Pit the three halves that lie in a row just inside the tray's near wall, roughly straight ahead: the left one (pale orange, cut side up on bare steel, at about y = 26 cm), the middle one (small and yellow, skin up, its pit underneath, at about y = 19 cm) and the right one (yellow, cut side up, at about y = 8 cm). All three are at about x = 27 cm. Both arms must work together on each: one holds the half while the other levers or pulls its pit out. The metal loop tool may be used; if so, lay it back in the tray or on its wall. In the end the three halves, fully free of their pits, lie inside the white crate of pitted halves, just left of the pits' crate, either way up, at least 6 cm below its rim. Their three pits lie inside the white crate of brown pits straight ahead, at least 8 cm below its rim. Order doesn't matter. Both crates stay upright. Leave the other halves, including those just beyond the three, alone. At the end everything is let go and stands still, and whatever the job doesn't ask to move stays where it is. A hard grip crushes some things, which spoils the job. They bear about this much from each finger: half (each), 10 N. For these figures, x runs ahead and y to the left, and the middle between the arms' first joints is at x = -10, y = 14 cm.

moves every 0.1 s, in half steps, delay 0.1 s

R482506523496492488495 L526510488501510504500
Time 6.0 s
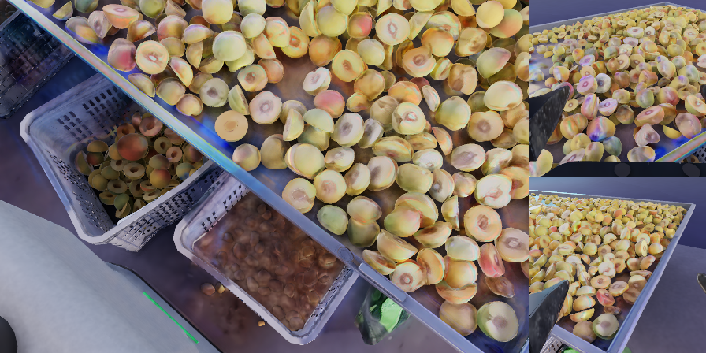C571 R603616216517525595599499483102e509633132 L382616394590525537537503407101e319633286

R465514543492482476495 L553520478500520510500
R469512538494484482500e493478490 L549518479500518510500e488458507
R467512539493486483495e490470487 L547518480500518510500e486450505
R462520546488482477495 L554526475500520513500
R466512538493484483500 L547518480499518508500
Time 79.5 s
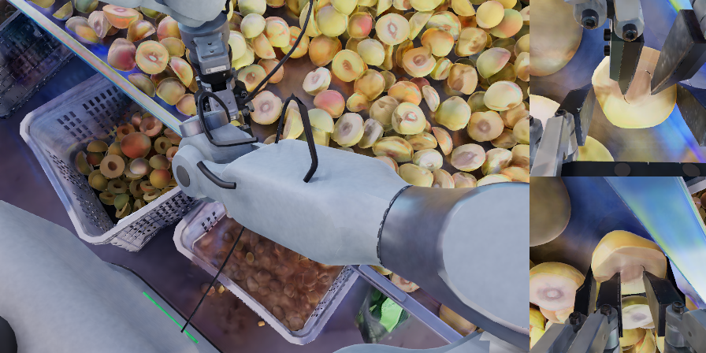C571 R483681335496585552404512474020e547564255 L483687333510593464404500473060e398572358

R497502500500500500492
R497500500500500500495
R497500500500500500506
hold
R499498498
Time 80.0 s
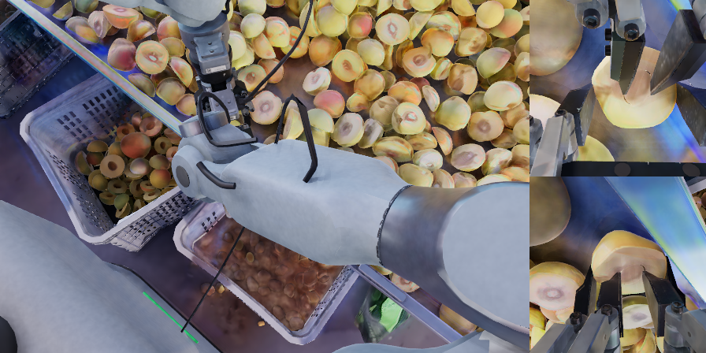C571 R483681335497585552404512474019e547565255 L483687333510593464404500473060e398572358

R498494497
R498486494
R498478491e519508481
R499470486e523506471
R500464480
R510456456 L491468504500490500500
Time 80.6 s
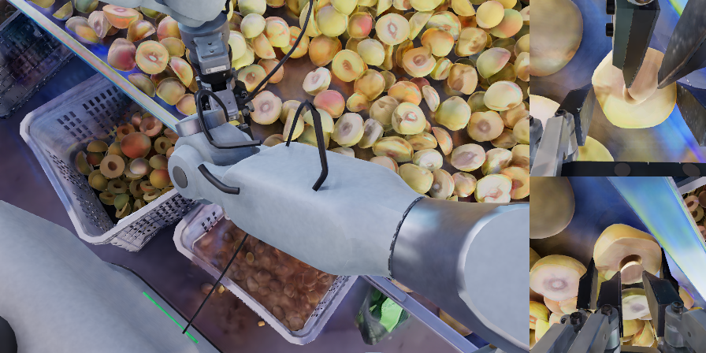C571 R483677333496585552404512474019e550565251 L483687333510593464404500473060e396572358

R522452436 L480436510500482500500
R521462430497494500500 L475424513502480499500
R511472434496490501500 L473428510502480499500
R508482457497492500500 L479452505500488500500
R505490456494490499500 L468462504500488500500
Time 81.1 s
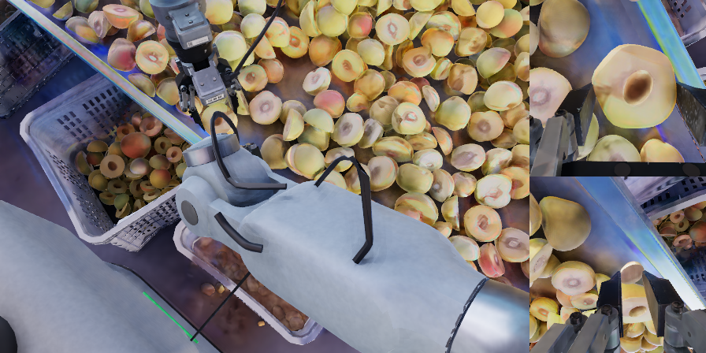C571 R486668319494586550405511470019e555560234 L479672335516593466409501459060e384568354

R504492448490484500500 L449462505498482501500
R504494462494490499500 L462470503499486498500
R502498469493490498500e493480473 L457484499499488498500e431524484
R497502460489484498500e488474474 L438490496500486500500
R501500462490484497500 L435490496497484500500
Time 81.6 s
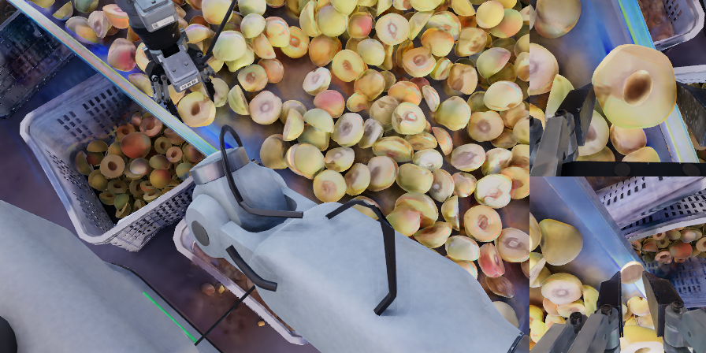C571 R486667309488589543409508459019e556558225 L468665336520592468415501448060e367571349

R501502464492484499500 L435494493497486500500
R498502464490484500500e485474476 L430498497499486498500
R499502461490484500500e476462478 L425500493498486497500
R506502478495490496500 L454498492498490497500
R505508476493492498500 L457498492497490500500
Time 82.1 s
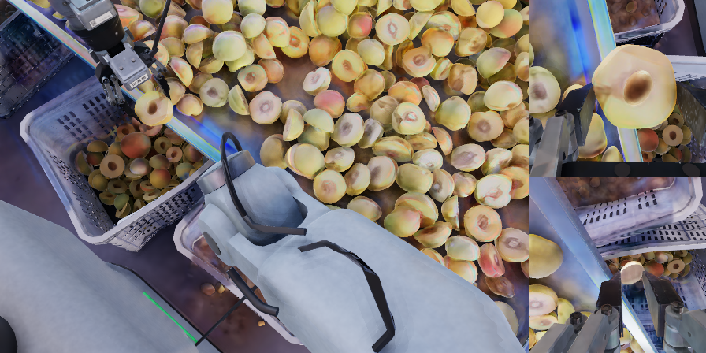C571 R485667300483592534416505445019e553552219 L451665335525592470422501437060e344587340

R502512469492488499500e478472491 L439498498499488498500e437620455
R501512464492486499500e473464490 L432498493498484497500
R508508477495492496500 L464496492498490497500
R509518478494494499500 L448508496500488500500e457534442
R510532470492488499500e480478510 L432522496498486501500
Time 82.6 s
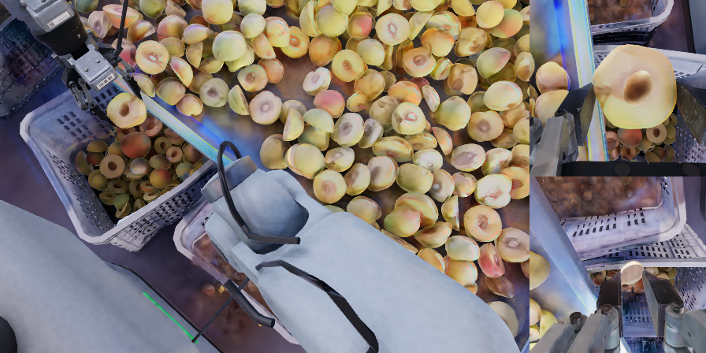C571 R485669294481594527422502437019e550548218 L439664335529591471428501431060e332608330

R509532468492490499500e468466514 L431524494498488501500e449504421
R518540474494492495500 L444540492500490503500
R521552475495492496500 L458558491501492504500
R514550475494494499500e491496532 L468554487500494503500
R513548478494496499500e485492536 L478556484
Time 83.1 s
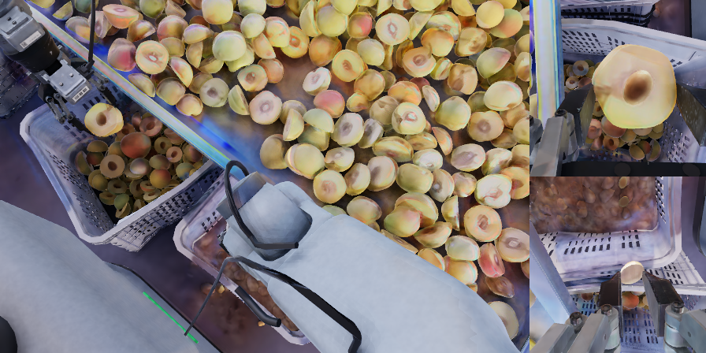C571 R488679288480596521428501430019e547546222 L427673334531592474435501424060e323610315

R522552479496496495500 L485566486501498504500e491476484
R522556479496496495500 L484574485e494470492
R511538484 L485548486
R511536484497498500500 L485550486500500503500
R518546487497496500500 L487564490502498503500
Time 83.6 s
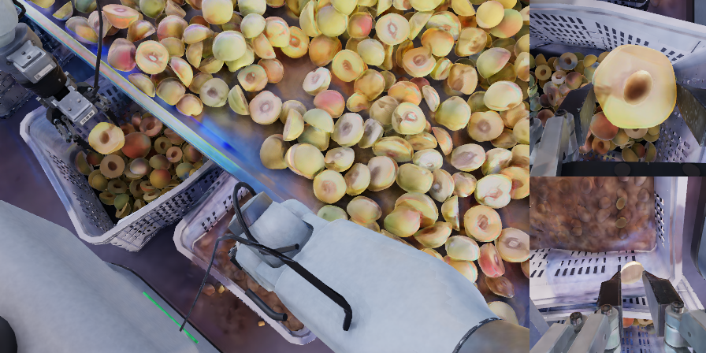C571 R491690284481597518431501427019e547548231 L424688332530592476436501424060e321607311

R521556482495496496500e509526538 L483574480
R514536489e501514529 L488548484
R513536488497498500500 L487548490498498504500
R517548490499496498500 L488564494502498503500
R521558485498496497500 L482576486
